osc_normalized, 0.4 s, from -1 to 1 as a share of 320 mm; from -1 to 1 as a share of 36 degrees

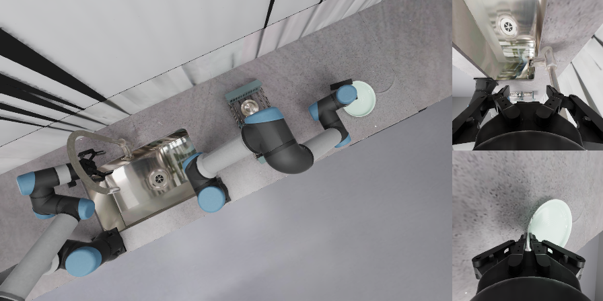R 146 -1109 287, -2 -44 -90, -23 -87 43, 7. L 349 51 424, -1 -71 -70, 100 -1 0, 85. Camera 83 -416 1422, 8 -3 -100, -43 -90 -1

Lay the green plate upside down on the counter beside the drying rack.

[0.027, 0.062, 0.141, 0.301, -0.270, -0.114, 0.99, 0.000, 0.000, 0.000, 0.000, 0.000, 0.000, -1.00]
